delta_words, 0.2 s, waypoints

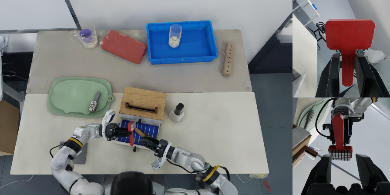R -16 896 163, -89 13 44, -33 -84 -43, 31. L -72 905 196, 97 -22 -10, -24 -82 -52, 16. Camera 1085, -1 94 35, 100 1 0

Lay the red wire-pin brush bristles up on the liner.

R right 0 tipaway 0 open 1 L right 4 up 10 away 10 tipnear 8 ccw 4 tipright 8 close 16
